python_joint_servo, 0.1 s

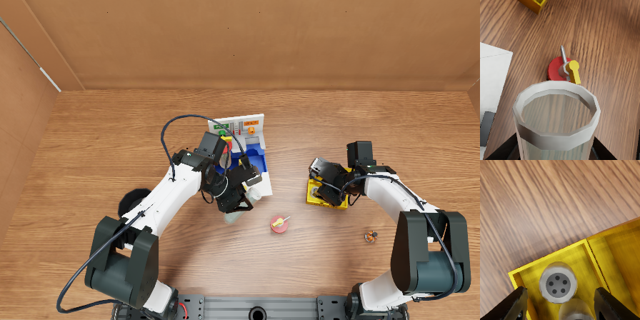R joints 1 96 53 -30 -21 -54, 334 -189 61, 26 36 -90, 83 -56 1, 48. L joints -20 94 65 -52 40 43, 259 39 146, -10 -65 -75, -89 -27 36, 38. Camera -18 47 923, 46 1 -89, 1 -100 -1
right.servo_j([0.015, 1.678, 0.925, -0.529, -0.374, -0.936])
right.gripper.move(0.048)
left.servo_j([-0.358, 1.632, 1.137, -0.901, 0.698, 0.743])
left.gripper.move(0.038)

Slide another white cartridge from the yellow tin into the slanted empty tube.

right.servo_j([0.034, 1.709, 0.918, -0.496, -0.365, -0.903])
right.gripper.move(0.047)
left.gripper.move(0.028)
